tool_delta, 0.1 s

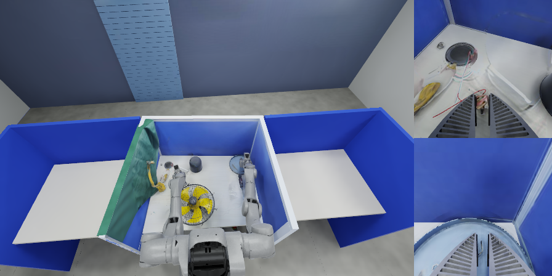R 289 1395 885, 3 69 72, 100 0 -3, 17. L -287 1393 750, -24 79 57, 93 1 38, 22. Camera 1421, -2 77 63, 100 3 0

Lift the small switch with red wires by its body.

R500500500500500500501 L500500500500500500496
